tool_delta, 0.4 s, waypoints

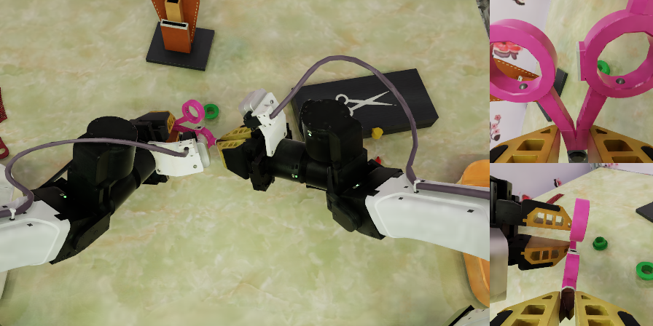R -7 584 302, -85 35 39, 48 23 84, 9. L -97 604 342, 38 45 81, 23 80 -55, 18. Camera 707, 3 91 42, 100 -4 0

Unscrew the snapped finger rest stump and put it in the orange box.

R503502499498500423491 L500500500500500500482
